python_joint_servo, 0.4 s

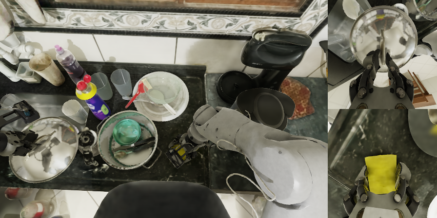R joints -129 91 104 -100 -36 -35 -38, 323 -66 5, -33 37 -87, 75 66 0, 80. L joints 61 50 -64 -114 -34 -37 -56, 298 418 211, 21 -14 -97, -57 -82 0, 13. Camera 186 -9 804, 40 2 -92, 4 -100 0
right.servo_j([-2.251, 1.583, 1.818, -1.738, -0.637, -0.607, -0.667])
right.gripper.move(0.080)
left.servo_j([1.068, 0.880, -1.109, -1.991, -0.601, -0.648, -0.972])
left.gripper.move(0.013)

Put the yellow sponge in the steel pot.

right.servo_j([-2.149, 1.555, 1.818, -1.772, -0.672, -0.664, -0.722])
right.gripper.move(0.069)
left.gripper.move(0.000)
